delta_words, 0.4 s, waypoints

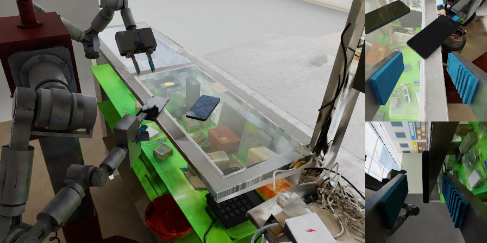R -136 597 949, 29 1 96, 0 100 -1, 39. L -145 502 1181, 33 67 -67, -90 0 -44, 50. Camera 841, 0 53 85, 100 0 0

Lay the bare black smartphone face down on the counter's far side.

R right 6 away 33 tipaway 1 ccw 1 open 1 L right 0 tipaway 0 close 1
